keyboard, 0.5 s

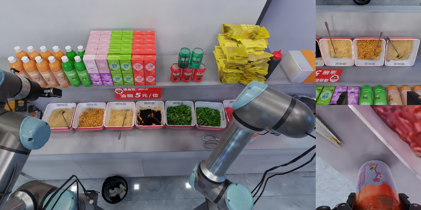R 612 1077 540, 30 91 -29, 68 1 73, 66. L -434 624 477, -1 87 50, -100 1 -5, 88. Camera 1170, 1 82 57, 100 -2 0

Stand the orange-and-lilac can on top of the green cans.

R> x18
